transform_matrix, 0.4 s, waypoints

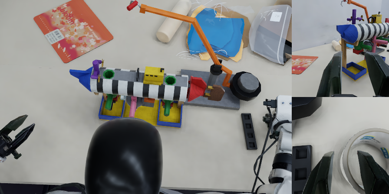R 329 -398 44, 71 -9 -70, -9 -100 4, 28. L 224 275 190, 69 -69 21, -70 -71 0, 28. Camera -101 -28 893, 50 1 -87, 3 -100 0
right matrix: 0.698 -0.087 0.711 0.329 -0.032 -0.995 -0.090 -0.398 0.715 0.040 -0.698 0.044; gripper: 0.028
left matrix: -0.150 -0.705 0.694 0.224 0.142 -0.710 -0.690 0.275 0.978 -0.005 0.207 0.190; gripper: 0.028

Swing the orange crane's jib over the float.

right matrix: 0.696 -0.086 0.713 0.329 -0.030 -0.995 -0.091 -0.398 0.717 0.042 -0.695 0.044; gripper: 0.012
left matrix: -0.151 -0.704 0.694 0.224 0.144 -0.710 -0.689 0.275 0.978 -0.004 0.209 0.190
